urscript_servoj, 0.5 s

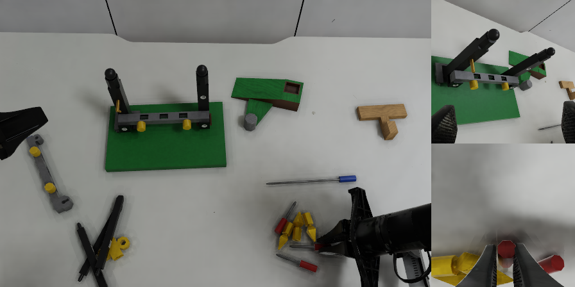R joints -10 106 -19 74 36 10, 176 -202 16, 3 58 -81, -100 4 -1, 10. L joints 29 63 -25 -81 58 66, 275 238 250, 71 -55 -44, -15 -73 67, 69. Camera 11 -14 700, 47 0 -89, 1 -100 0
servoj([-0.1691, 1.8467, -0.3289, 1.2855, 0.6233, 0.1715]) # right
rq_move(229) # right
servoj([0.5011, 1.0913, -0.4372, -1.4056, 1.0158, 1.1481]) # left
rq_move(80) # left

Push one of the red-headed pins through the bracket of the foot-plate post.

servoj([-0.1406, 1.6971, -0.3563, 1.0731, 0.6793, 0.4068]) # right
rq_move(255) # right
rq_move(78) # left
